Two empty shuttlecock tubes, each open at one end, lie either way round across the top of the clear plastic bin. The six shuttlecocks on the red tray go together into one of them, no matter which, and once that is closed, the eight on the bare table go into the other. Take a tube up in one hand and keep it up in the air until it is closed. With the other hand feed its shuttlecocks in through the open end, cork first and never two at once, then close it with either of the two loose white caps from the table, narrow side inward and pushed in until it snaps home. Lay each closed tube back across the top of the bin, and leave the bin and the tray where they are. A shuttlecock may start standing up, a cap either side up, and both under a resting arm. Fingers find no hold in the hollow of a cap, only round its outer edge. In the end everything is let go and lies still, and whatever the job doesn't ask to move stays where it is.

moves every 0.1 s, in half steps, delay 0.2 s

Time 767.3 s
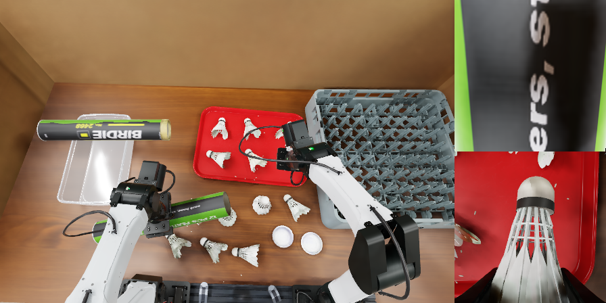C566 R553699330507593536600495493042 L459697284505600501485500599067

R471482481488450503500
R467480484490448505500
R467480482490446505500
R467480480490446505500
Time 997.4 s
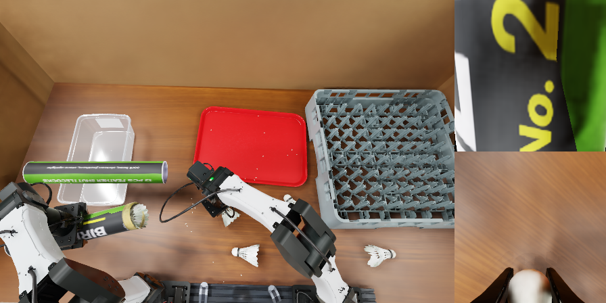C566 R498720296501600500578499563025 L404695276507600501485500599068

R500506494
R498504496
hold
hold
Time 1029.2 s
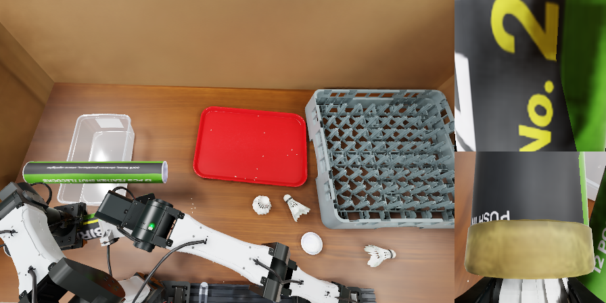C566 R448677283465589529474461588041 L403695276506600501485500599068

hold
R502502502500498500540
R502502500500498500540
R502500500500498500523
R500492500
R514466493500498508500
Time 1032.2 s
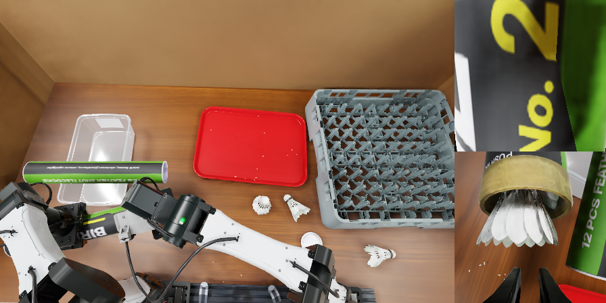C566 R456672284454585525474460588009 L403695276507600501485500599068

R411554487
R427560480496498494500
R455552478496500494500
R477544479496500492500
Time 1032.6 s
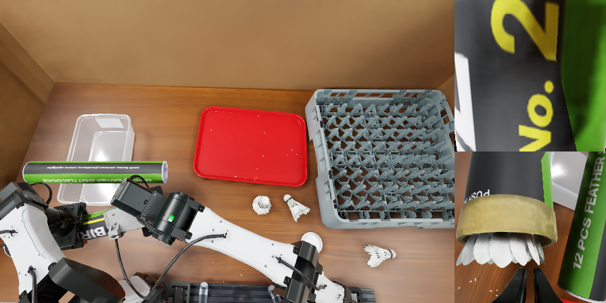C566 R449672285451584525474459587008 L403695276506600501485500599068

R505516476496498496500
R529494474494498498500
R557478473492496502500
R575460478492494508500
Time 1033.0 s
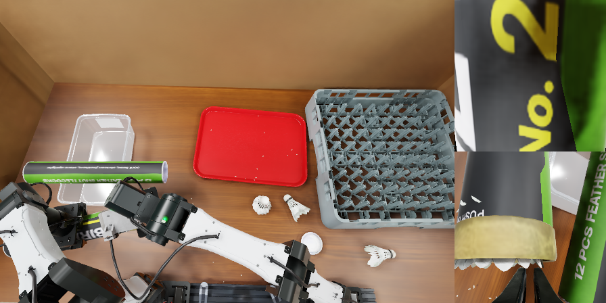C566 R447673285452584526475459587008 L403695275506600500485501599068

R549468487494494508500
R524484497496496504500
R500512496
R496528492496496496500
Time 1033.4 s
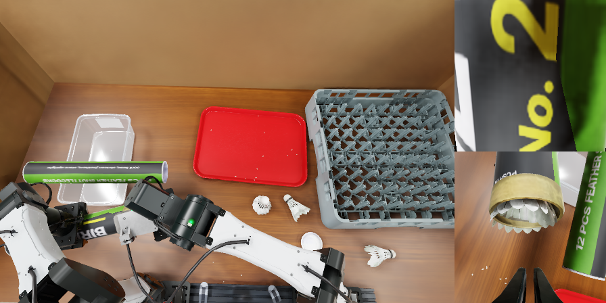C566 R458664282447582523475459588008 L404695276507600502485500599068

R496528494
R496528496
R496520498
R496516498
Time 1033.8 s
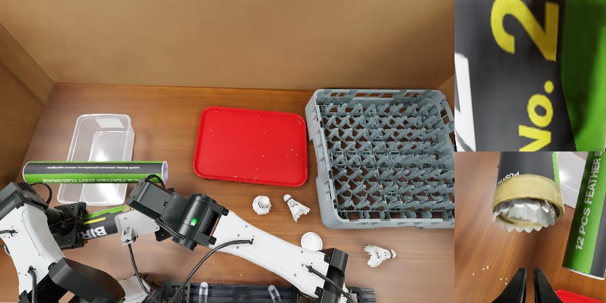C566 R458665282447582521474460588008 L404695276507600502485500599068

R498516498
R496512500
R496510498
R496510500
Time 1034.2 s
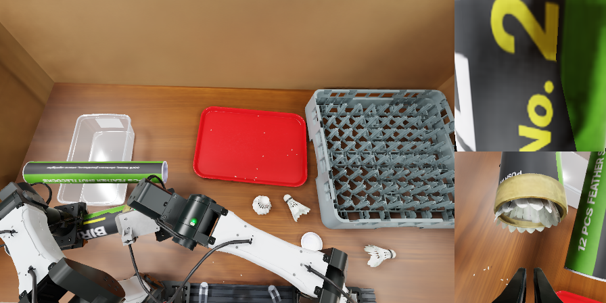C566 R458666281447582521473461588008 L404695276507600502485500599068

R496510500
R498508500
R498504500
hold
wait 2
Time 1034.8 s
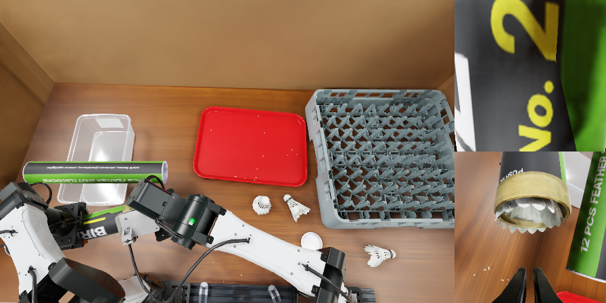C566 R457668282448583520473461588008 L404695276507600501485500599068

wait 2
R527498515496516502540
R552496529492530502540
R578492540490544505527
R591464549493552510509
R595448547495556516500
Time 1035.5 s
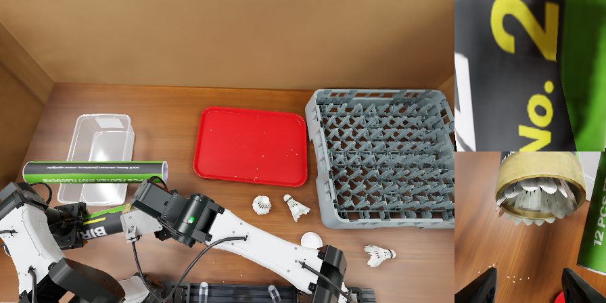C566 R461673283452585520477466591050 L404695276507600501485500599068

R594452541495556516500
R596468537493558514500
R596478535493558514500
R596482531493558514500
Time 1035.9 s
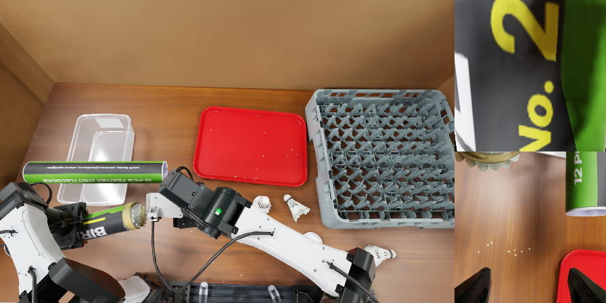C566 R474671289455585528502470595056 L404695276507600501485500599068

R598482527493558514500
R597482523495558514500
R599484521495558516500
R599490519497558516500
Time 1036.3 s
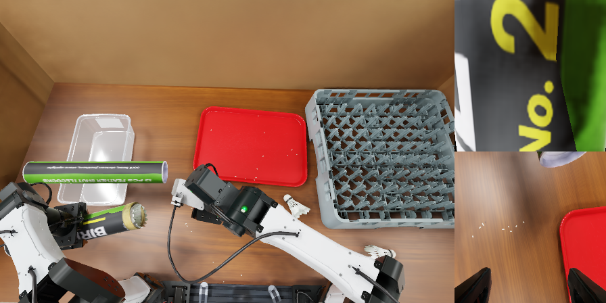C566 R488673293460585534528476593056 L404695276507600501485500599068

R599492517497558516500
R599498511497558516500
R597500509497558516500
R596504505497558516500
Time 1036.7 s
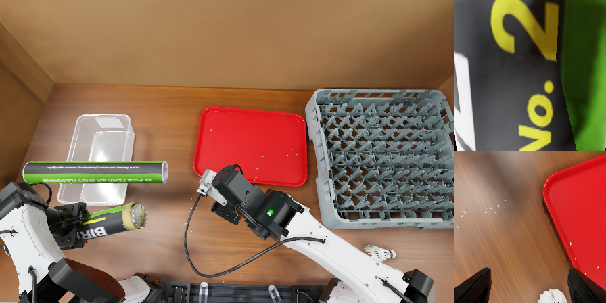C566 R502675295466585540553482583056 L404695276507600501485500599068

R594506503499558516500
R596510499499558516500
R594512497501558518500
R592514495501558518500
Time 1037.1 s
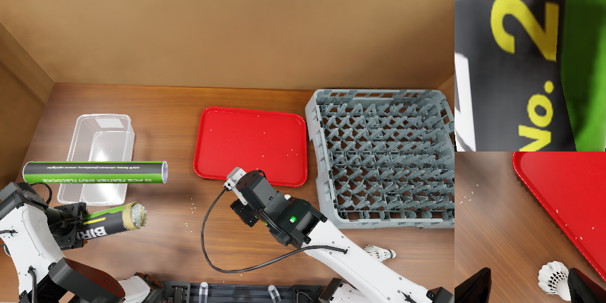C566 R516680295472585545573489567056 L404695276507600501485500599068

R584514494501554516500
R564508497503542512500
R544514500505530510500
R530518502506522506500
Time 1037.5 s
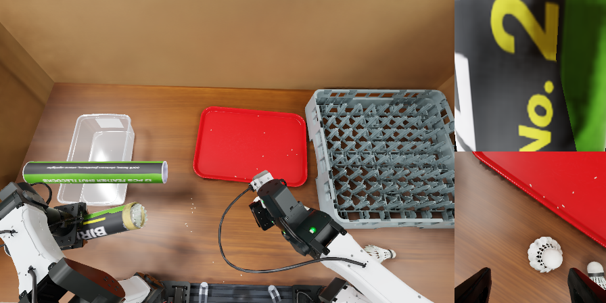C566 R528684293478585549588496547056 L404695276507600501485500599068

R528524501504518504500
R524518503504516502500
R522512503504514502500
R520506503506512504500
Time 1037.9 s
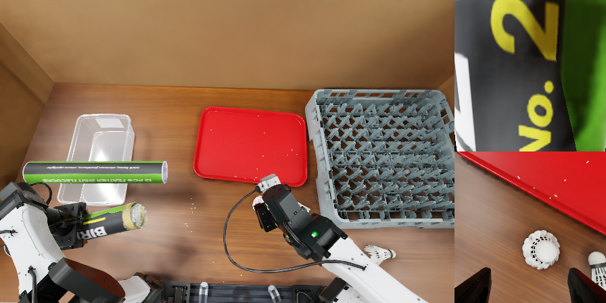C566 R531690292480584550592498540056 L404695276507600501485500599068

R520506503506512502500
R520506503506510502500
R520502505506510502500
R520502503506510502500
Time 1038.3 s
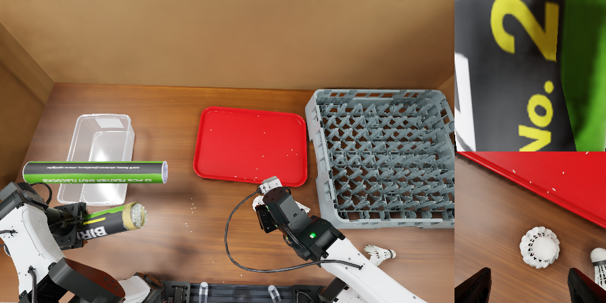C566 R532693292481584550593499537056 L404695276507600501485500599068

R516496503506510502500
R514490503506510502500
R514486505506508502500
R512486505506508502500
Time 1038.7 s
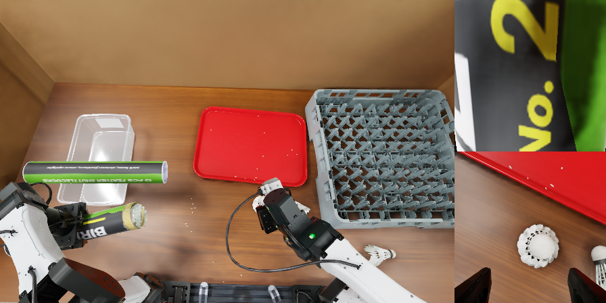C566 R533695292481584550593499536056 L404695276507600501485500599068

R512486505506508502500
R512486505506508502500
R512490505506506502500
R508496504
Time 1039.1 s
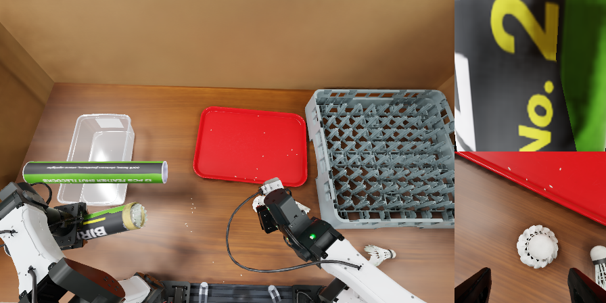C566 R533694292481583552594499535056 L404695276507600501485500599068

R506500502
R502500500
hold
hold
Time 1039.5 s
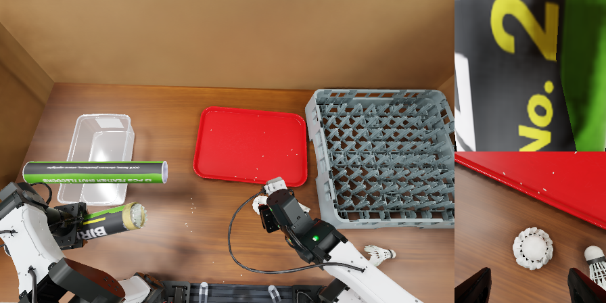C566 R535694293482583553594499533056 L404695276507600501485500599068

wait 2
R497524510
R495544520
R497560520496500496500
R500554506492498492500
R498544504492496494500
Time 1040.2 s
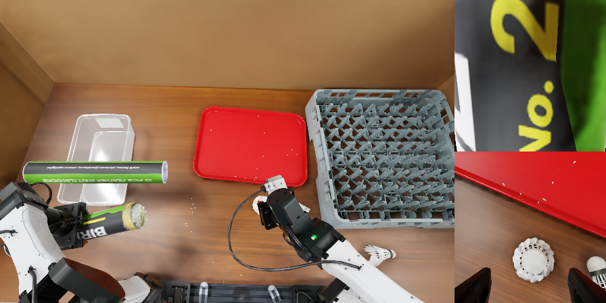C566 R534696296481580557595500531056 L404695276507600501485500599068

R496538508496496496500
R496540508494494496500
R498540502492494494500
R496534500494494496500
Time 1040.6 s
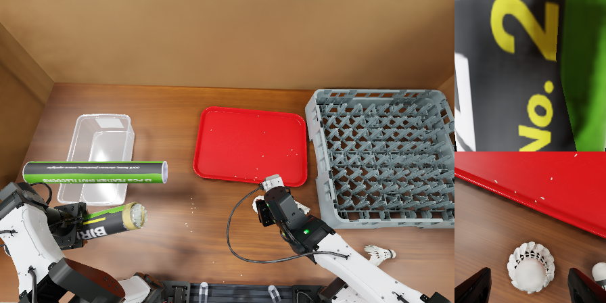C566 R534701298482581556595500530056 L404695276507600501485500599068

R494532500494494496500
R496532500494494496500
R496532500494494496500
R496530498494494496500
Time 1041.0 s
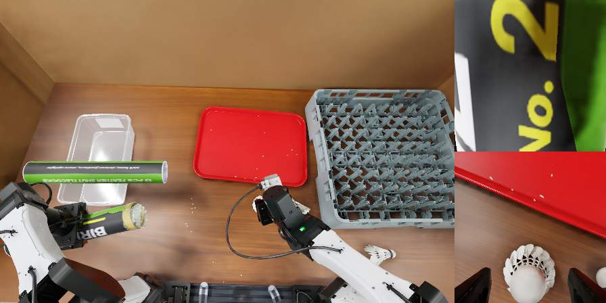C566 R533705300483581556595499530056 L404695276507600501485500599068

R496524496494494496500
R498520496494494498500
R496516494494494498500
R496516494494494498500
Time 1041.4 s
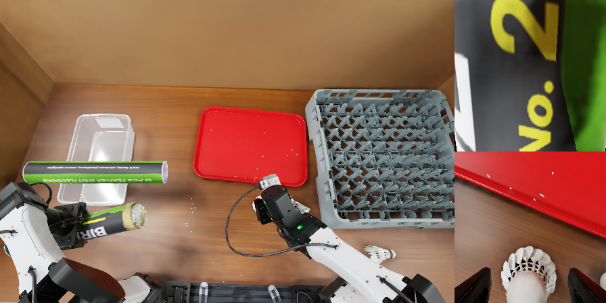C566 R533707300483581556595499530056 L404695276507600501485500599068

R496516492494492496500
R496516494494494496500
R498512494496494498500
R498506496
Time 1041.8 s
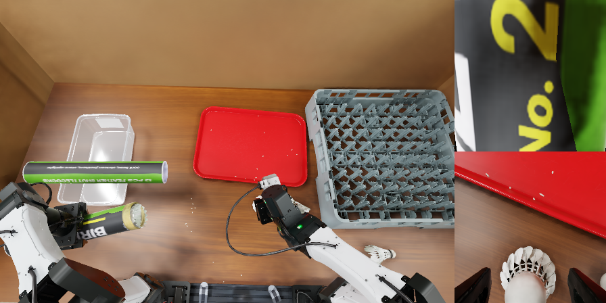C566 R533708300483582555595499531056 L404695276507600501485500599068

hold
hold
hold
R500500500500500500467
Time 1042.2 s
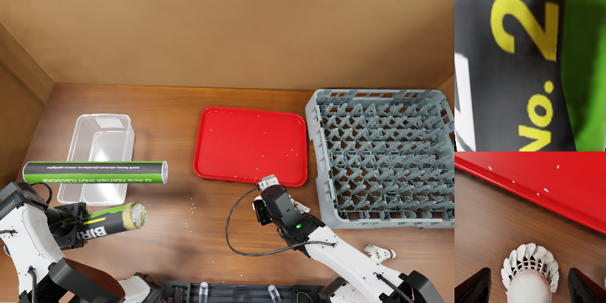C566 R533709300482583554594499533056 L404695276507600501485500599068

R502500500498502498467
R502500500498502498485
hold
R500492500484500495500
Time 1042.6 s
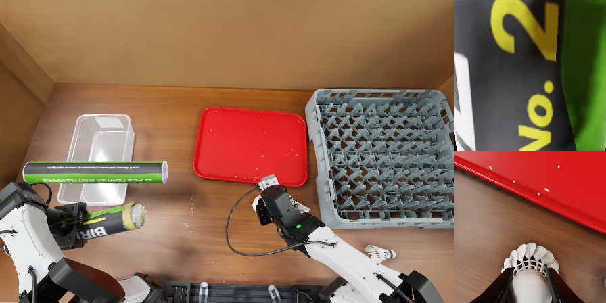C566 R533709300482583554594499533025 L404695276507600501485500599068

R500486500469500490500
R494480504463500490500
R491476511464500492500
R487478513464500492500
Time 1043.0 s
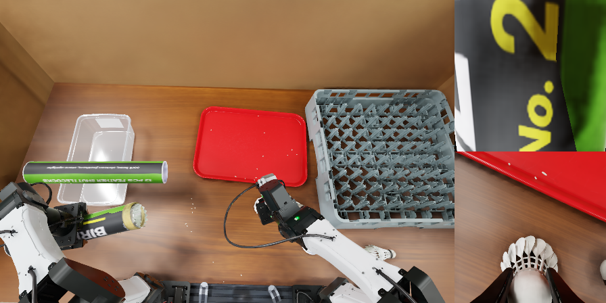C566 R535709297490592538594497533025 L404695276507600501485500599068

R483482517466500494500
R481488517466498494500
R483490515466498494500
R483494513464498494500
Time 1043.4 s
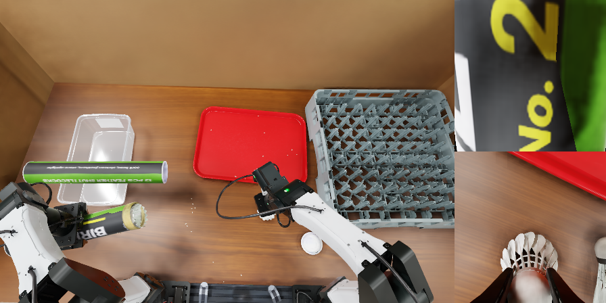C566 R536708297499599514595496532025 L404695276507600501485500599068

R483496511462498494500
R481510521472498497500
R478526531484498501500
R478538531498498504500
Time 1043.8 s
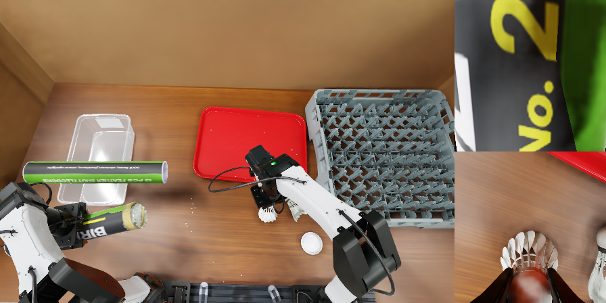C566 R535708298507599491594496533025 L404695276507600501485500599068

R481546525502498506500
R489550515504498504500
R494544498
R497540488494498500500
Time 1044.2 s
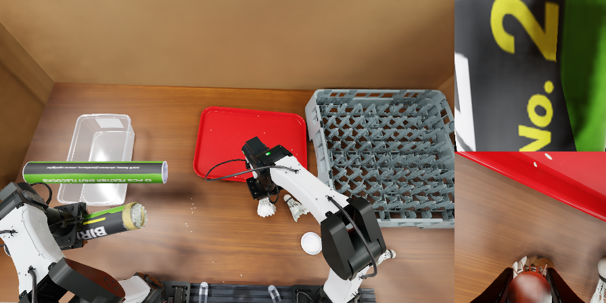C566 R532711306503600497595498532025 L404695276507600501485500599068

R499542484494498500500
R499542484494498498500
R501542482492498498500
R501540482492498498500
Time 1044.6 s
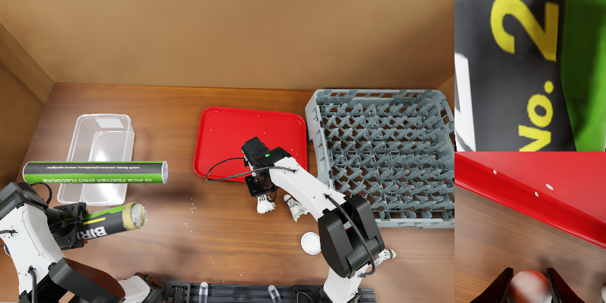C566 R531714308501600501595498532025 L404695276507600501485500599068

R501542480492498498500
R501540482492498498500
R501530484494498498500
R499520486
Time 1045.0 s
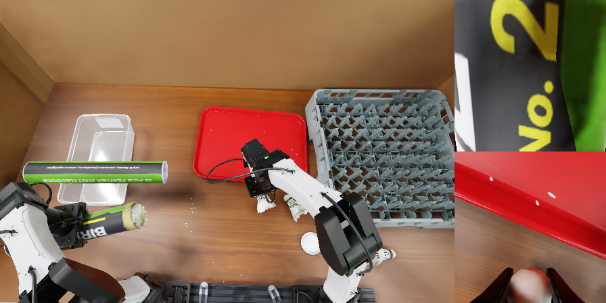C566 R531718309501600501595498533025 L404695276507600501485500599068

R499512488
R498508492
R496508492
R498508494
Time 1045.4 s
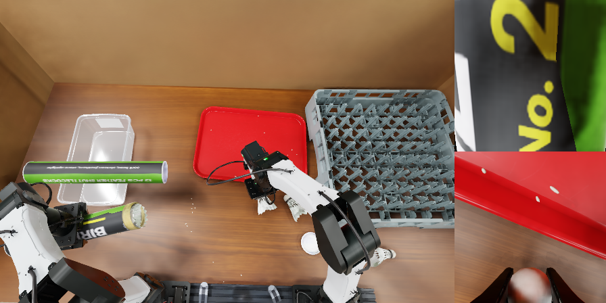C566 R531720308502600500595498533025 L404695276507600501485500599068

R498508494
R498506494
R498504496
hold
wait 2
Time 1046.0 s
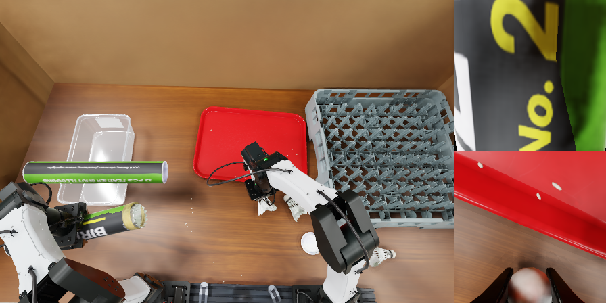C566 R531721307502600499595499533025 L404695276507600501485500599068

R498498500500500500540
R498498500500500500540
R498498500502500500528
R498496502502500500510
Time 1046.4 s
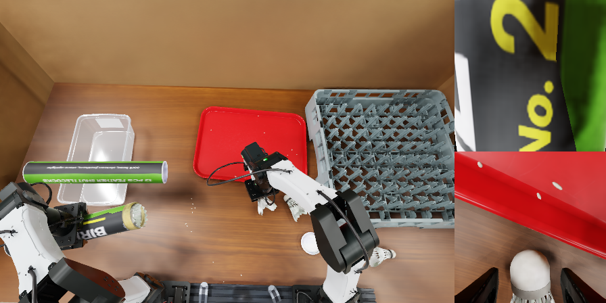C566 R531721307502600499594499533064 L404695276507600501485500599068

R498458500510500503505
R498418498518500507500
R503410484531500510500
R507412478539502514500
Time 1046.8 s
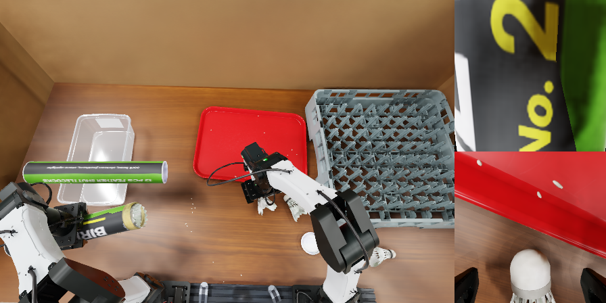C566 R532719306502600499594499533074 L404695276507600501485500599068

R511444477530502508500
R515458475530504508500
R515460475539504510500
R516448469545506514500
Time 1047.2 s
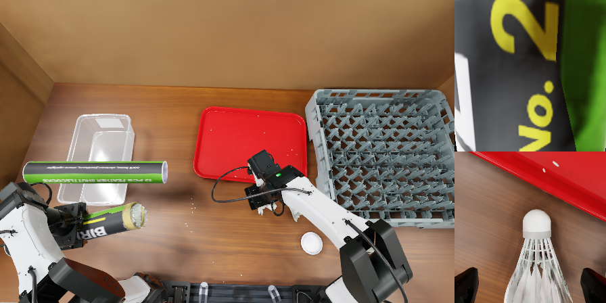C566 R532710302495599514594500535074 L404695276507600501485500599068

R517442471549506513500
R515456483534508508500
R514474495518508503500
R508484508510508501500
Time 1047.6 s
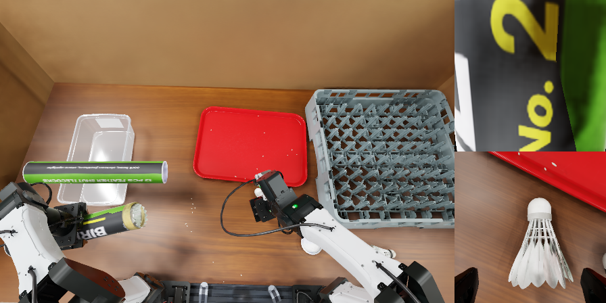C566 R534705295486592536593500536074 L404695276507600501485500599068

R506486508508506502500
R504484508508506502500
R504484508508506502500
R502486506506504502500
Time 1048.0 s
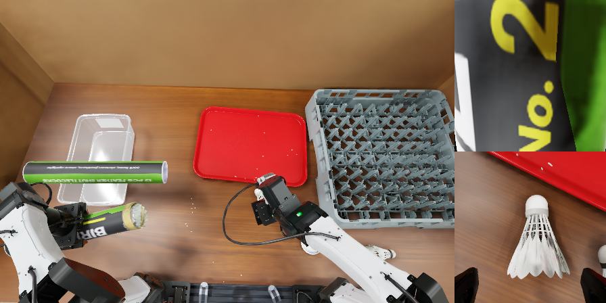C566 R534704295487592538594499535074 L404695276507600501485500599068

R502490504
R500496502
hold
hold
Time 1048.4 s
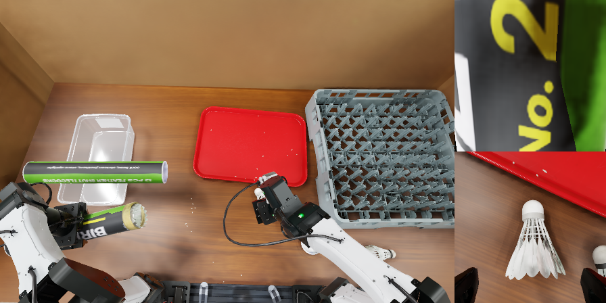C566 R535703296487591540594499533074 L404695276507600501485500599068

hold
R502528500
R502550502500498500500
R508566496496496498500
R510556491492496494500
R509552489492494494500
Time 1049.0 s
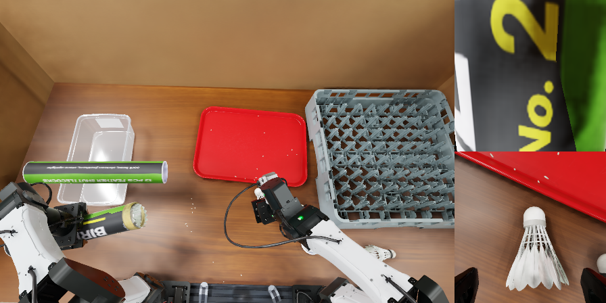C566 R534706297485589544594500533074 L404695276507600501485500599068

R506548496494494496500
R508550494494494496500
R510546491492494494500
R510540493492496496500
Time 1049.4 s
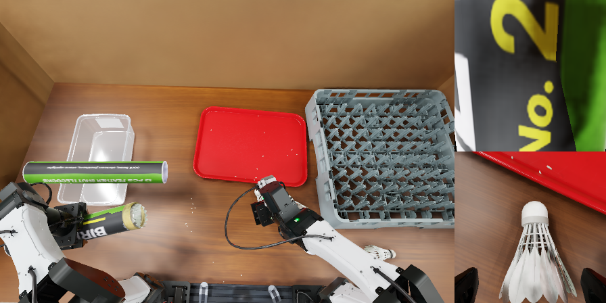C566 R534712297485589544594499534074 L404695276507600501485500599068

R508536496492496496500
R510536495492496496500
R508536494492496496500
R508534494492496496500
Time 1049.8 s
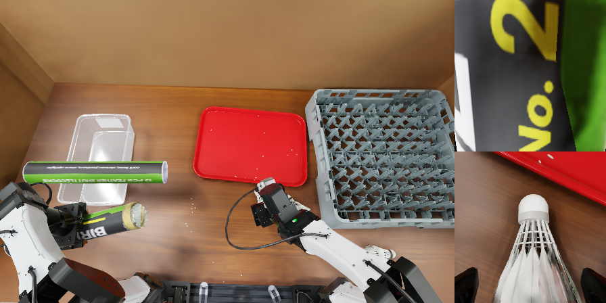C566 R535716297485589543594499535074 L404695276507600501485500599068

R508530494492496496500
R508524494494496498500
R508518496494496498500
R506518494492496498500
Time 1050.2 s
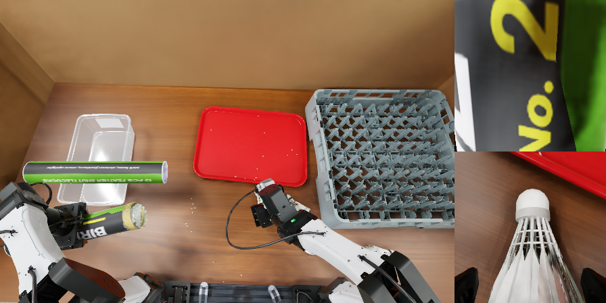C566 R535718297485589543594498535074 L404695276507600501485500599068

R506516496494496498500
R506516496494496498500
R504512496494498498500
R502508496
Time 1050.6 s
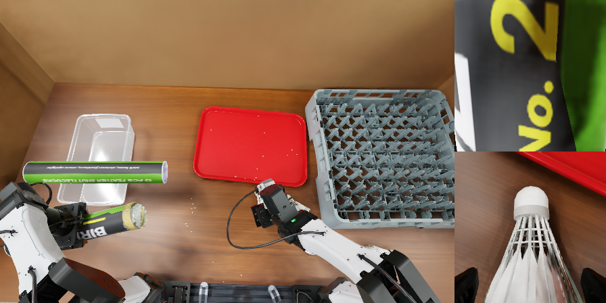C566 R536719297485590542593499536074 L404695276507600501485500599068

R500504498
hold
hold
R500500500500500500463
